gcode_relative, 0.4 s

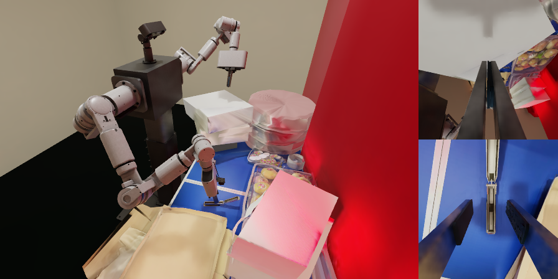R 447 -273 56, 21 7 -98, 34 -94 0, 43. L 344 233 404, 4 -50 -87, 100 -5 8, 0. Camera 634 -874 803, -29 77 -56, 94 35 0

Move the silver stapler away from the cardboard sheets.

T1 G91 G1 X0.7 Y-2.0 Z-29.4 A-0.3 B0.3 C0.0 S31.9
